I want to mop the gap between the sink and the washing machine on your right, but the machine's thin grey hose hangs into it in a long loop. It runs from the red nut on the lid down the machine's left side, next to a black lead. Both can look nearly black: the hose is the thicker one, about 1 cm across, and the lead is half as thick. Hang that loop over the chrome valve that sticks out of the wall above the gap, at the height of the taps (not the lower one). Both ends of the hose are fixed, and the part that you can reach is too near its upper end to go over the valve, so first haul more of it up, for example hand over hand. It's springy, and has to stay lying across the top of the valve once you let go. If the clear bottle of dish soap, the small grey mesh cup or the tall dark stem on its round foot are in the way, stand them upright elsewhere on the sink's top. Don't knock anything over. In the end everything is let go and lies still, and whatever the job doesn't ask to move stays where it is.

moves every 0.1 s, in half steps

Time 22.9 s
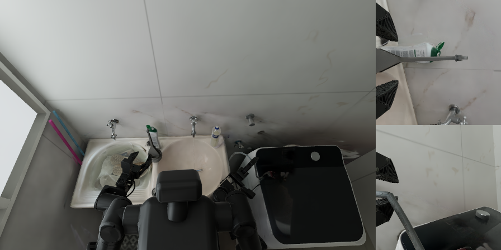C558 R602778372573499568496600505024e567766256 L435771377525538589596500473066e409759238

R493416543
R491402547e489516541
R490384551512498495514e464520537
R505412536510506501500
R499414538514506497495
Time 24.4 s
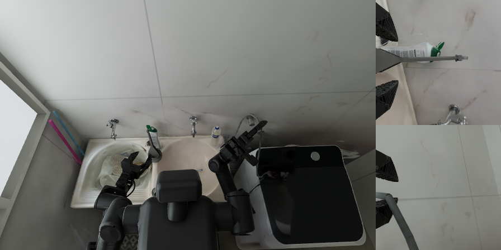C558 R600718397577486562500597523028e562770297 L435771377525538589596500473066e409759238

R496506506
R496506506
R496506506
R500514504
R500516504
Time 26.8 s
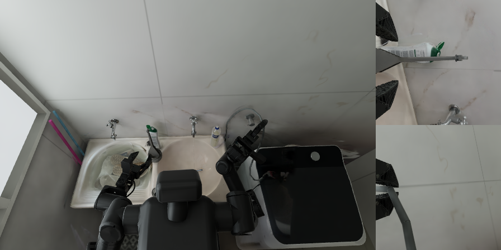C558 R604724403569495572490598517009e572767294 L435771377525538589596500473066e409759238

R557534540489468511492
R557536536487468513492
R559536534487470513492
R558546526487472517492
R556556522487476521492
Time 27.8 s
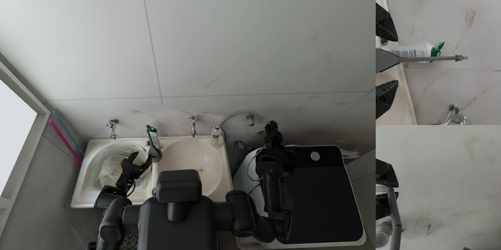C558 R623754420516530594447583482009e594757278 L435771377525538589596500473066e409759238

R525586508486488535492
R513590511489492537492
R505592514491498539492
R491600517491502541492e457530543
R485602519491504541492e445534550
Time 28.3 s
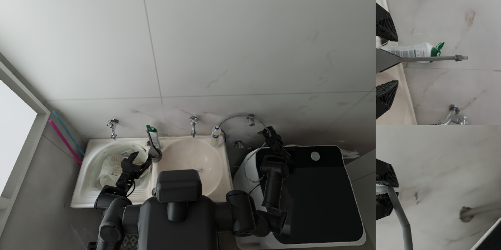C558 R624777423499541591424559473009e590759286 L435771377525538589596500473066e409759238

R482592529493506541492
R486582535493506539492
R488570533492506533492e464508563
R490562529492506527492e462508561
R488544523496504522492
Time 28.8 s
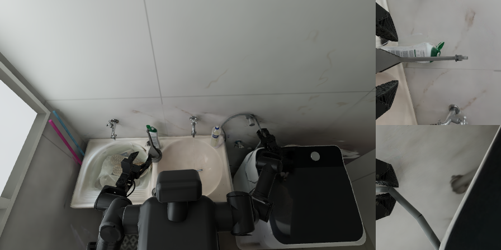C558 R621793431492544589411537474009e581762299 L435771377525538589596500473066e409759238

R491532515497502514492
R496522504497502508492
R496518498e489502509
R496514496e490504505
R496514496
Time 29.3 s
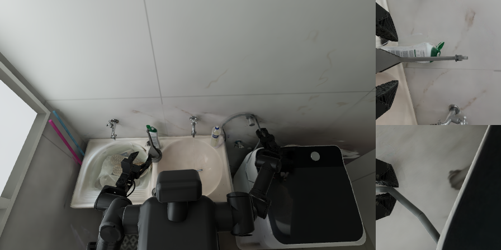C558 R621795433491544589408532475009e579762302 L435771377525538589596500473066e409759238

R496514496
R496512494
R498512496
R498510496
R498508496
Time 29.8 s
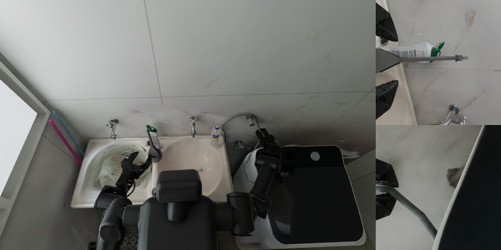C558 R621796433491545589408531475009e579762302 L435771377525538589596500473066e409759238

R498504498
hold
hold
hold
R500500500500498500540
R500500500500498500540
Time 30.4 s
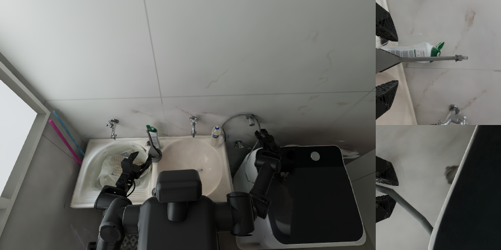C558 R620798432490546588408530474024e579762302 L435771377525538589596500473066e409759238

R502496502502500498540
R502490504502500498524
R502492502502500500511
R500494502502500500504
R502496502
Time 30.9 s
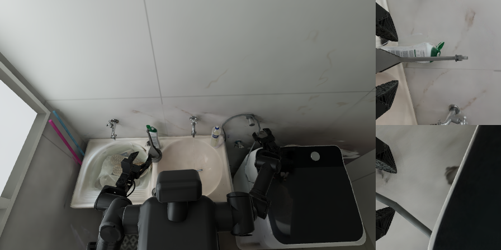C558 R620797432490545589408531474056e579763302 L435771377525538589596500473066e409759238

hold
hold
R503488480
R505478458
R506476443
R506480441
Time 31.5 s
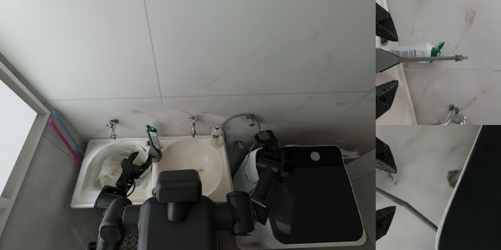C558 R621793426490545589408531475056e579764297 L435771377525538589596500473066e409759238

R504476446e484514465
R504474448e484512469
R506456447
R508442443
R508430445
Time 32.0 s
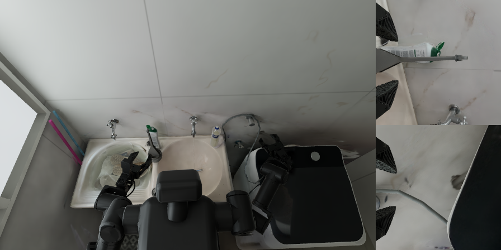C558 R623782412490545589408530474056e577766288 L435771377525538589596500473066e409759238

R508428447
R506458470
R503486490
R498502498
hold
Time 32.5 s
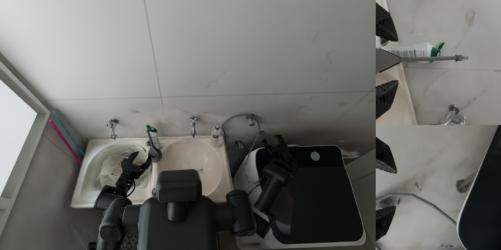C558 R624773406491545589408531475056e578766284 L435771377525538589596500473066e409759238

hold
hold
hold
hold
hold
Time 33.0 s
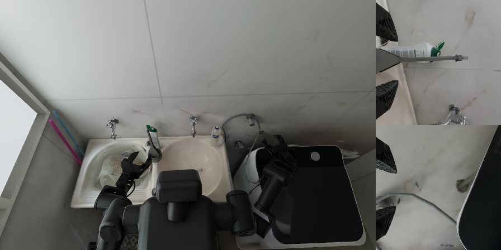C558 R624773406491545589408531475056e578766284 L435771377525538589596500473066e409759238

hold
hold
hold
hold
hold
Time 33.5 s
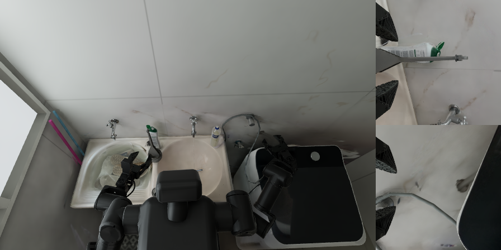C558 R624773406490545589408531475056e578766284 L435771377525538589596500473066e409759238

done
